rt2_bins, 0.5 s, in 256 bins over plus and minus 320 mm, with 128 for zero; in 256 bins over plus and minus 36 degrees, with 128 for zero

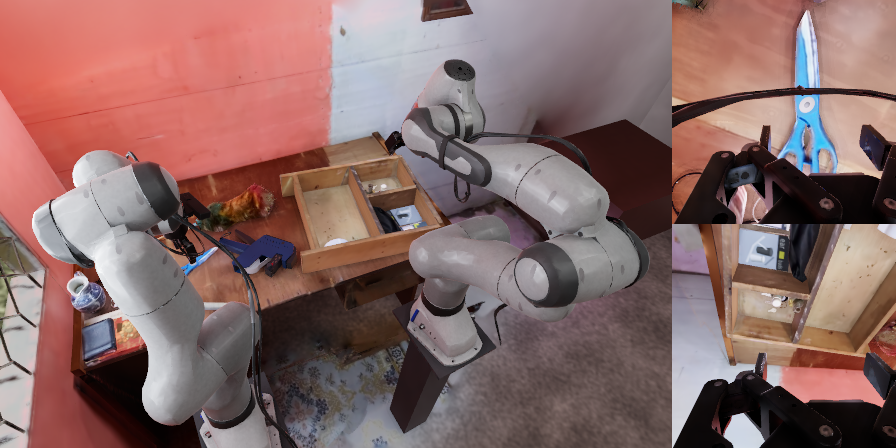R 343 -368 378, 44 -1 -90, 2 100 -1, 88. L 522 295 67, 0 0 -100, -95 -30 0, 82. Camera -413 240 1094, 60 -31 -74, -46 -89 0

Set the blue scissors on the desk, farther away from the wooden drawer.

0 128 128 128 128 128 128 0 128 128 113 127 128 131 17
